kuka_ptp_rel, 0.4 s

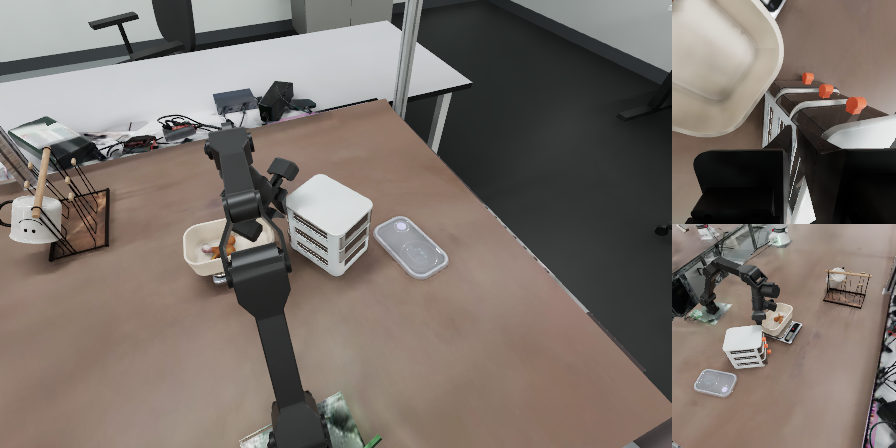R joints -5 127 118 -73 24 -40, 454 -109 135, 9 -42 -90, 54 -74 40, 5. Camera -120 -1 736, 62 -26 -74, -39 -92 0

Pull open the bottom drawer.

PTP_REL {A1 -0.41, A2 0.82, A3 1.22, A4 0.14, A5 0.12, A6 -0.03}
GRIP(4.6)
